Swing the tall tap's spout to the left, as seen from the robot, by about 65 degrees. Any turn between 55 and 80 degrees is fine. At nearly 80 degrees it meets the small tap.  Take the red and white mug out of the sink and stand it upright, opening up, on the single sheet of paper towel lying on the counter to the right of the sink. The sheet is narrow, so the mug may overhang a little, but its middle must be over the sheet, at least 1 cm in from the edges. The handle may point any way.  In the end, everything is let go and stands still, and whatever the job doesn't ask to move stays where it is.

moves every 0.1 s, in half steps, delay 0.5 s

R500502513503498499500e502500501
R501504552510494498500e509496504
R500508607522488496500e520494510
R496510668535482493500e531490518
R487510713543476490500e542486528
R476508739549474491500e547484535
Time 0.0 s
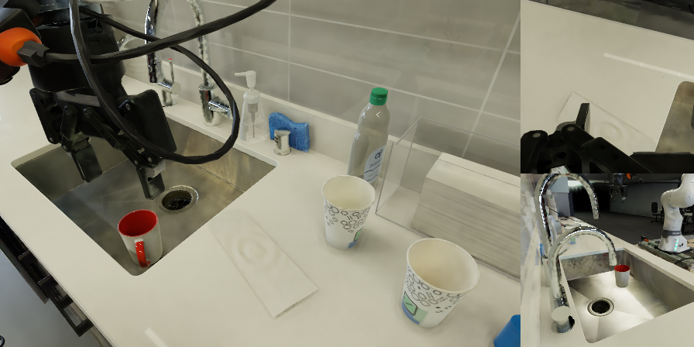C539 R464563322506599488411511544084e360476266

R466502747552476490500e550484543
R459496739552480490500e550486547
R454492721552484490500e545488549
R453490691547488492500e541490547
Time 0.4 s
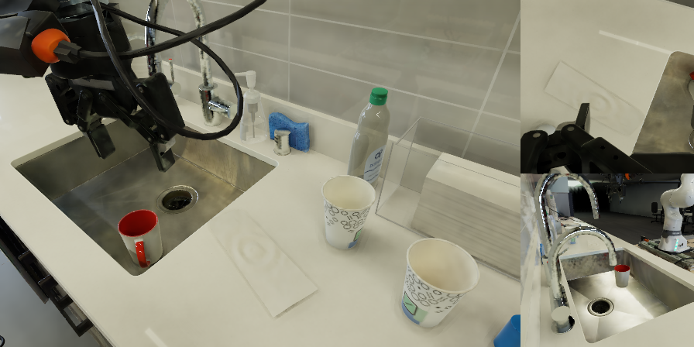C539 R464563342511599504409508540084e363475268

R458490656539492493500e534492544
R468492618530496493500e526494538
R479494577521498495500e516496526
R491496540513498497500e508498515
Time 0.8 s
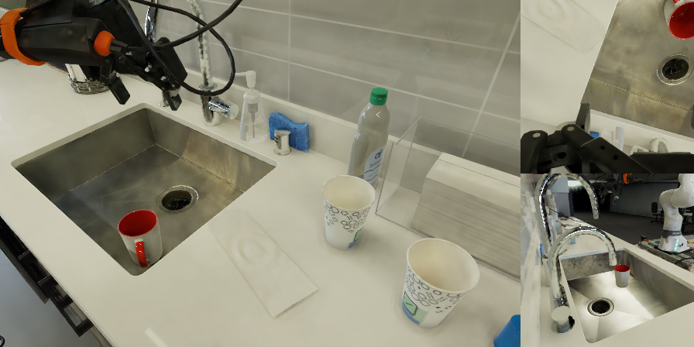C539 R457563379514593533405503532084e369473273

R498498517505498498500
R502496505
R503496504
R503496504
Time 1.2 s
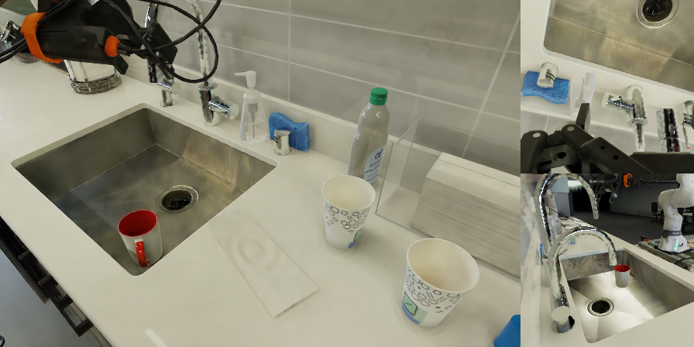C539 R451561400516585549405500531084e373472279

R503496504
R501496503
hold
hold
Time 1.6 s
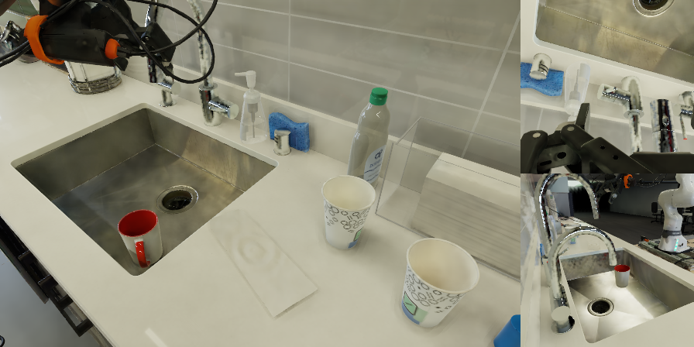C539 R450562402516585551405500531084e374471280

hold
R503500499
R503500499
hold
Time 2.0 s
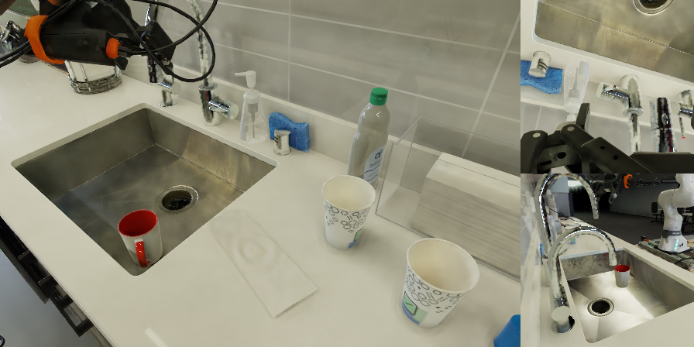C539 R450561403516584552405500530084e374471280

hold
hold
hold
R516504526498500499460
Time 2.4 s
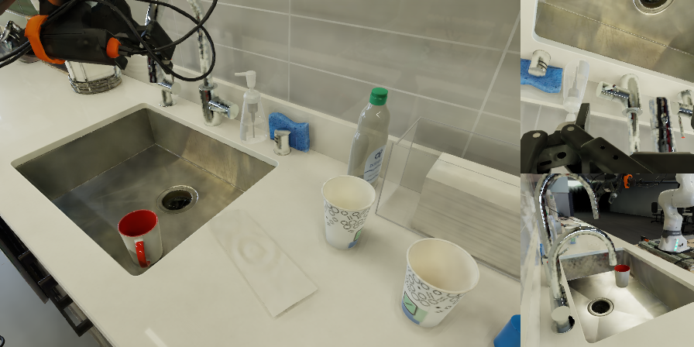C539 R450561403517584552405500530084e374471280

R530510551496502498460
R540516576492504498461
R547522593489504499470
R553526600489506499479
R515524590493512505488
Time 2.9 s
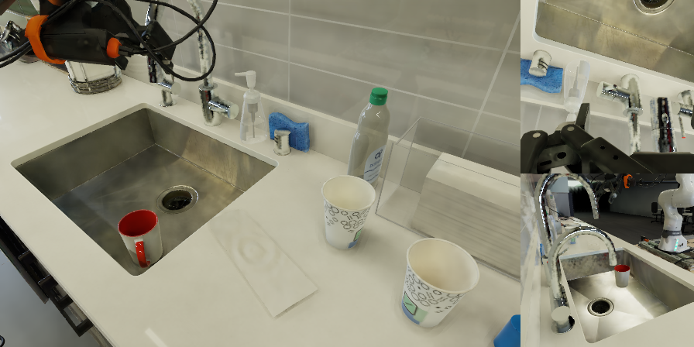C539 R450561403517584552405501530081e375471282

R477520578496520509500
R464512554498518508500
R442504545501522512500
R429500538504524513500
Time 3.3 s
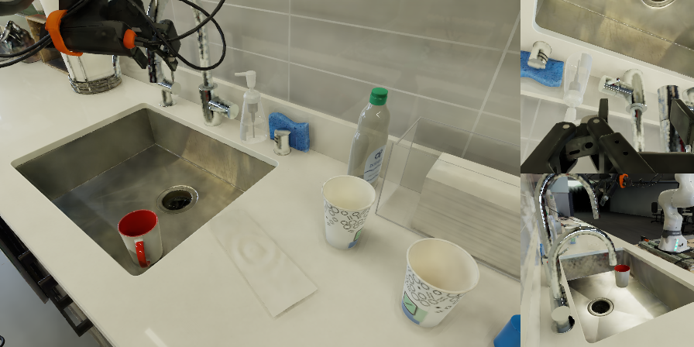C539 R454562411518585550405503530050e378471288

R441498529504522511500
R434500534505524512500
R428502540504526513500
R439504532504522511500
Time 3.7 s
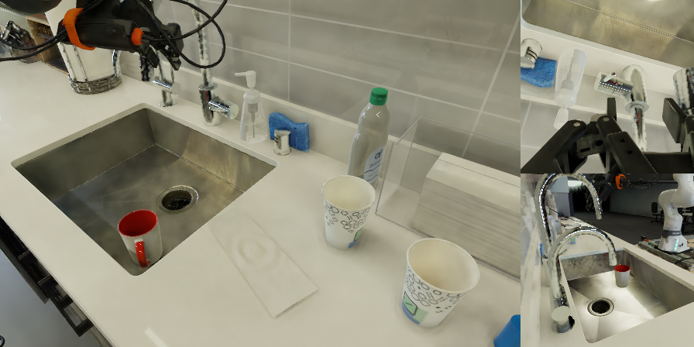C539 R452565421518586547406500535042e382472298

R435506541504524513500
R432506551505528516500
R444506544504524513500
R440506557504526513500
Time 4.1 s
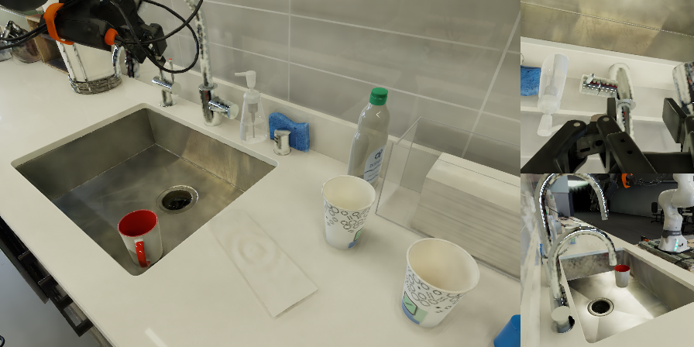C539 R442565427517587547411492546042e381472299

R440506566504528515500
R450504560504524513500
R449504571504526513500
R450506578505530516500
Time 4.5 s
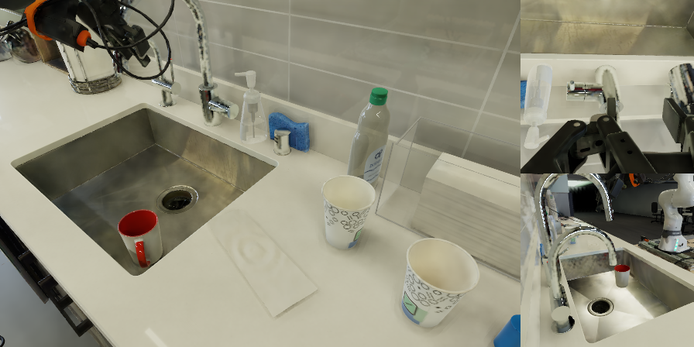C539 R433566432516587547418485555042e381472300

R460504567503526513500
R459506578504528515500
R460506585504530515500
R469506572501526512500
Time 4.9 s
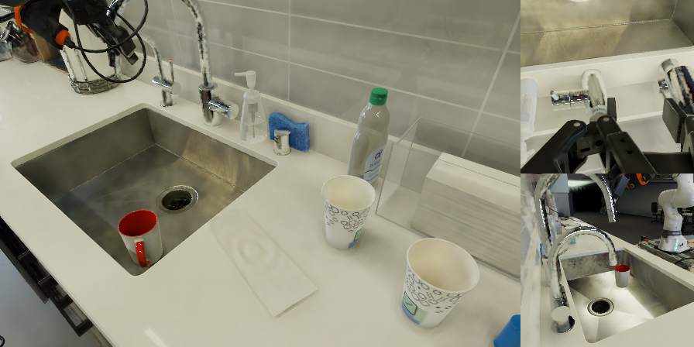C539 R426566439516586548426479563042e382473304

R470506572501526512500
R476506571501526512500
R481504555498522508500
R480504526497514505500
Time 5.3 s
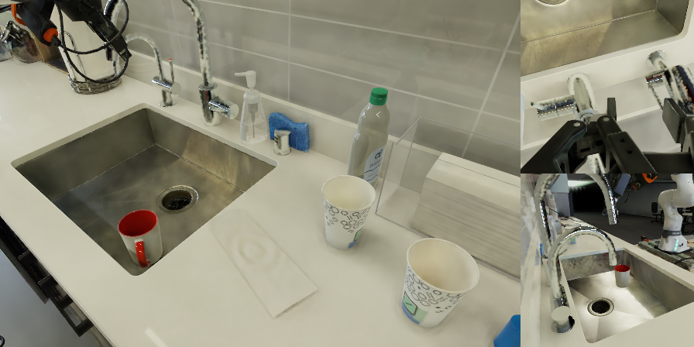C539 R421567449516586549436472572042e384475310

R479504498496510503500
R478502482496506500500
R475502474496506498500
R474500467496504498500
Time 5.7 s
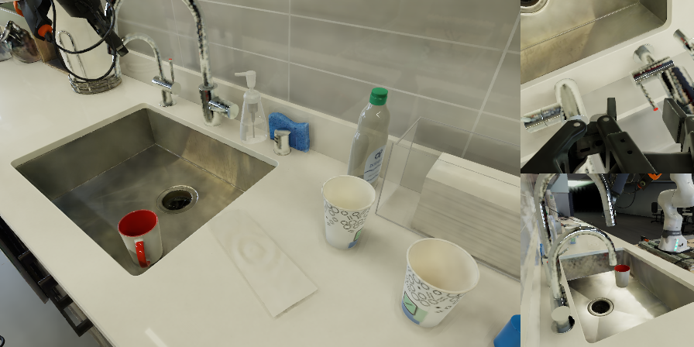C539 R417567458516586549446466577042e386477316

R476500463496504498500
R479498461496506498500
R482498460496506498500
R479498461498506499500
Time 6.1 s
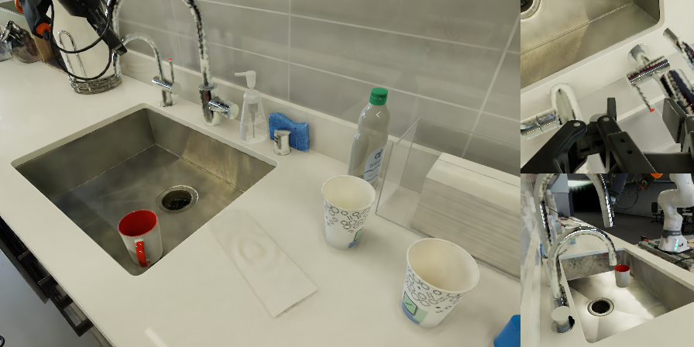C539 R416568459516586549448465578042e387478317

R482498464
R486498470
R488498476
R490498479
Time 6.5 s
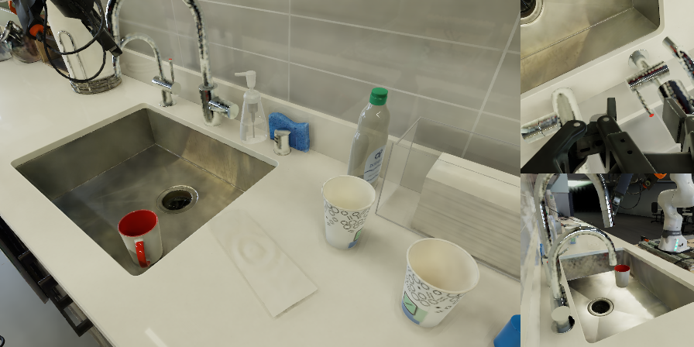C539 R414568457516586548448466578042e386477316

R489500481
R491500482
R492498485
R497498487
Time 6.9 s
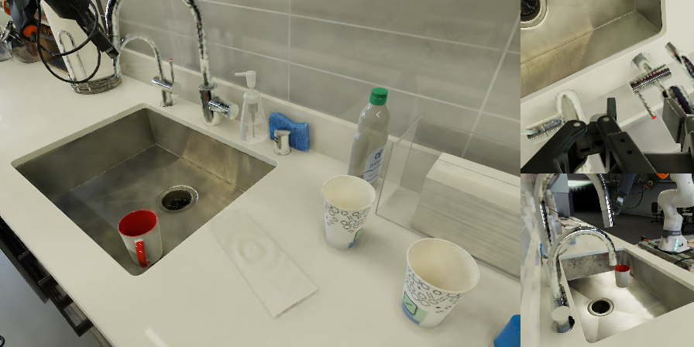C539 R412568455516587548448466578042e385476314

R501498494
R504500497
hold
hold
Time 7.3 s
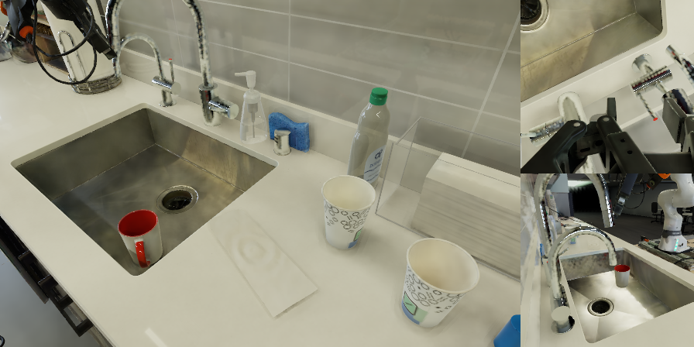C539 R411568453516587547449466579042e384476313

R500502504
R498502504
R498502504
R500502504
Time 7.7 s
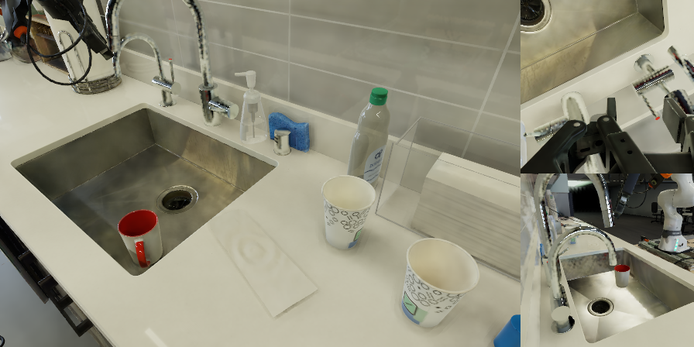C539 R411567452517587547450467580042e383475312

R500502504
R500502504
R500502504
R508524493494498499500e505502507
R528584458482492496500e517506515
R553666403464482495500e532512525
R571740341445470497500e553520533
R557692368456474498500e545516527
R544704336453466504500e555520525
R522702310453460510500e562520520
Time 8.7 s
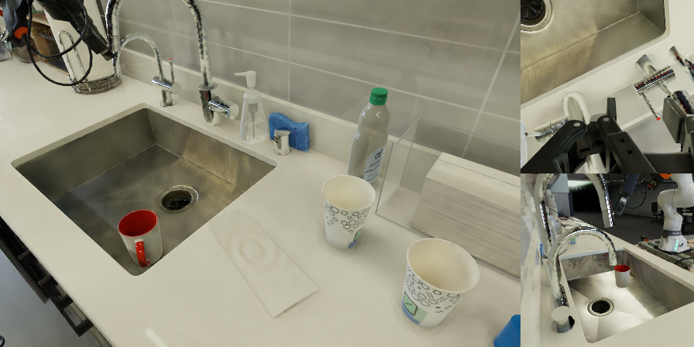C539 R411569451517587546449468580042e384476312

R506650349463466511500e546514510
R494646334465466516500e553516506
R481620350471466517500e551516501
R479594373479470516500e542512496
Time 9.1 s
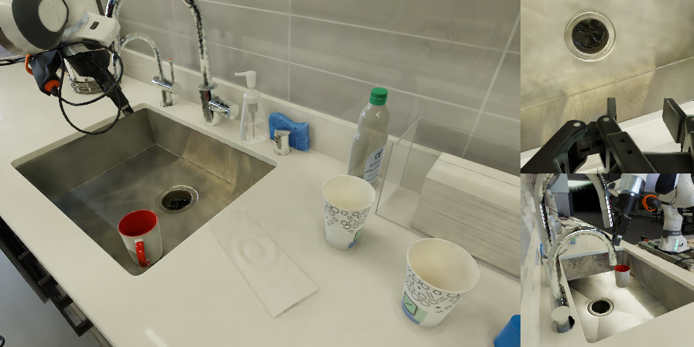C539 R421602430514596525440489580042e391478317

R485556419487480512500e527506496
R492522462496486507500
R496500491501490503500
R498492499502492501500
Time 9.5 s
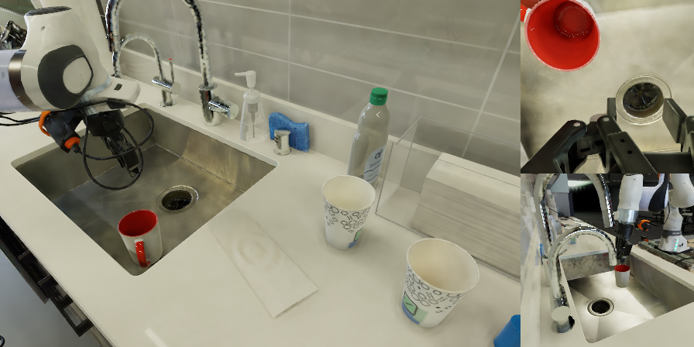C539 R421627404505600505429500570042e398481320

R500492500
R503492499
R504494497
R504494497
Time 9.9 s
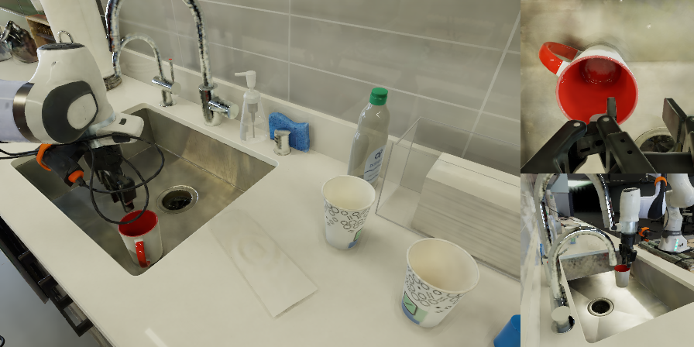C539 R420635394500600499425501566042e402483320

R502494496
R499496497
R496496498
R496498498
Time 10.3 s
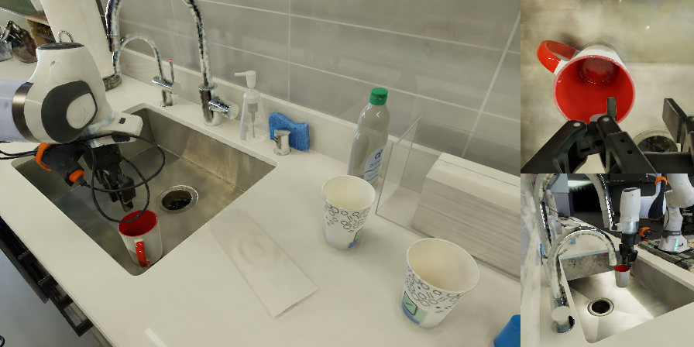C539 R419634394500600500423500564042e402483320

hold
hold
hold
hold
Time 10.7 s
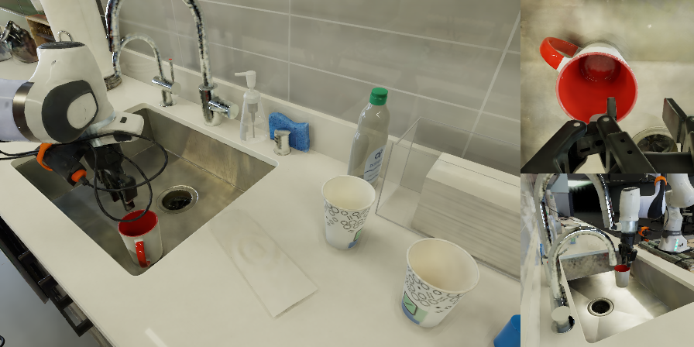C539 R420634394500600500422500563042e402482319

hold
R499524502
R499546502
R501546503
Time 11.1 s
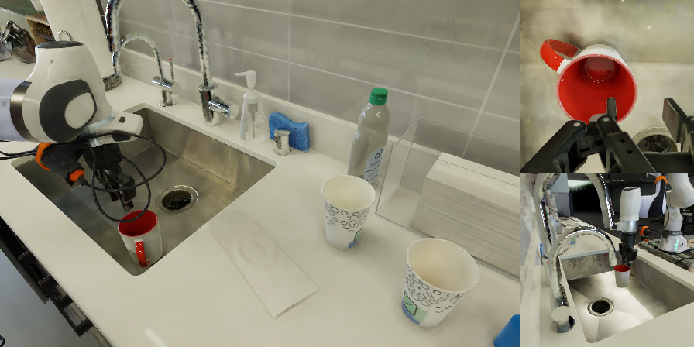C539 R419634394500600500423500563042e402482319

R500558504
R499560506
R500558509
R501554512
R504546515
R505540516
R505536516
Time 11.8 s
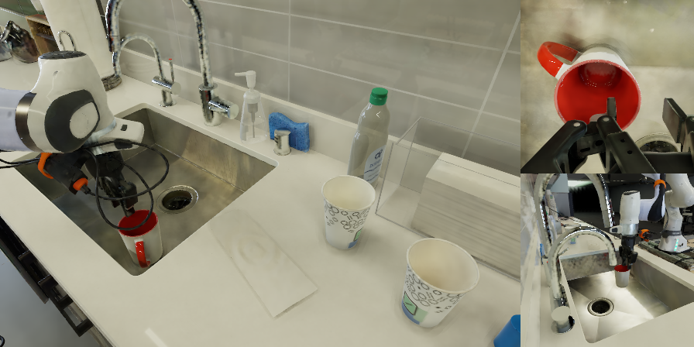C539 R419638393500600501422499562042e404484321

R505536516
R505536516
R504538515
R504534513
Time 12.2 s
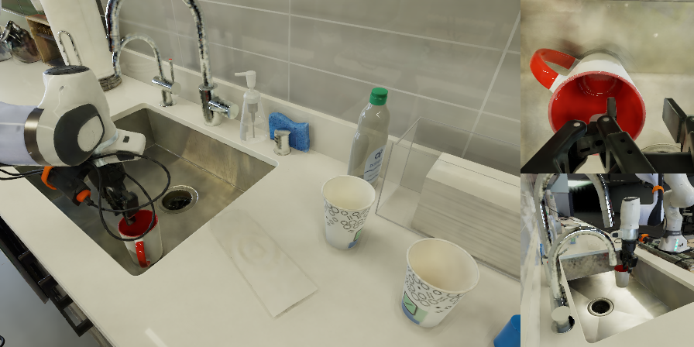C539 R419644392499600501422499562042e406487325

R504528513
R504522513
R506518514
R506516514
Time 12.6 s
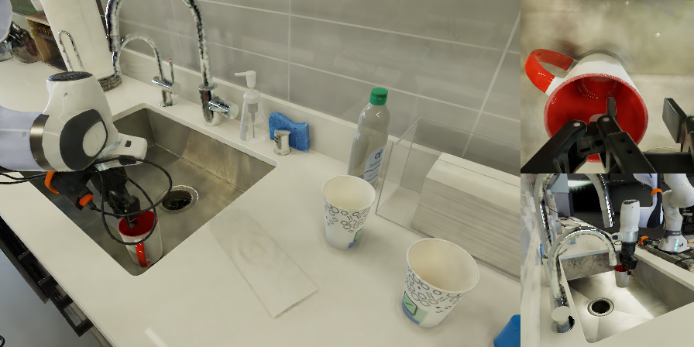C539 R419646392499600501422499562042e407488327

R504516511
R503512508
R501508503
hold
